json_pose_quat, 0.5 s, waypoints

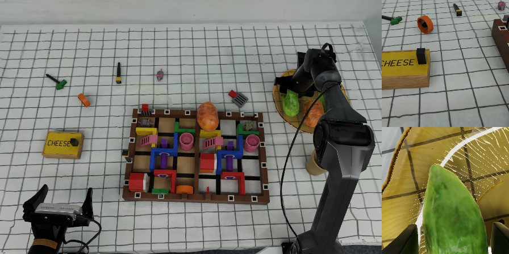R 491 -363 40, 16 -3 -99, -20 -98 0, 52. L 172 281 132, 93 -8 -37, -11 -99 -5, 102. Camera 0 -2 866, 42 -3 -91, -4 -100 2
{"right": {"position": [0.491, -0.363, 0.040], "rotation": [0.006, 0.992, -0.102, 0.080], "gripper": 0.052}, "left": {"position": [0.172, 0.281, 0.132], "rotation": [0.009, 0.825, -0.059, 0.562], "gripper": 0.102}}

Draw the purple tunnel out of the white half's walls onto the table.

{"right": {"position": [0.464, -0.316, 0.096], "rotation": [-0.017, 0.995, 0.061, 0.079], "gripper": 0.029}}
